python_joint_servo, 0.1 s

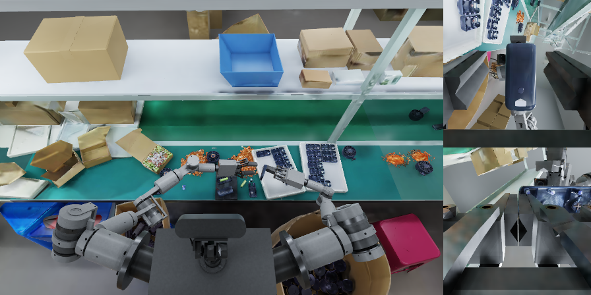R joints 106 -75 -67 -35 114 90 77, 486 -276 220, 36 93 8, -90 32 30, 1. L joints 43 107 -65 -40 -92 37 -19, 478 -198 234, 10 -97 -22, 26 -19 95, 56. Camera -162 -30 1439, 54 1 -84, 0 -100 -1
right.servo_j([1.856, -1.312, -1.172, -0.617, 1.983, 1.567, 1.336])
right.gripper.move(0.001)
left.servo_j([0.743, 1.869, -1.128, -0.700, -1.603, 0.650, -0.339])
left.gripper.move(0.056)

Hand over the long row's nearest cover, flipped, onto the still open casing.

right.gripper.move(0.000)
left.servo_j([0.735, 1.881, -1.132, -0.682, -1.606, 0.649, -0.326])
left.gripper.move(0.058)
